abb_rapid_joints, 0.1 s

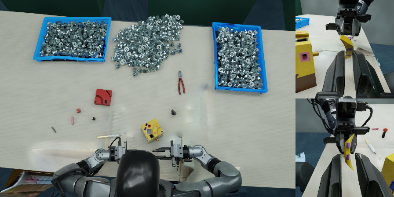R joints -42 -65 81 1 54 -50 48, 150 -39 110, -10 99 -6, 99 10 -5, 16. L joints -22 60 -66 -3 -45 -44 -36, 144 9 93, 9 -99 6, -99 -9 5, 9. Camera 42 -8 1158, 31 1 -95, 7 -100 1
T_ROB_R: MoveAbsJ [-42.1,-64.8,81.1,1.2,53.8,-50.1,47.7], vmax, fine, tool0;
T_ROB_R: g_MoveTo 16.1;
T_ROB_L: MoveAbsJ [-22.1,60.1,-66.4,-3.5,-44.6,-44.3,-36.4], vmax, fine, tool0;
T_ROB_L: g_MoveTo 9.0;

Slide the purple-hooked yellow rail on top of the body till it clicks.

T_ROB_R: MoveAbsJ [-41.4,-66.1,81.2,2.5,55.6,-51.3,50.1], vmax, fine, tool0;
T_ROB_R: g_MoveTo 16.6;
T_ROB_L: g_MoveTo 0.0;
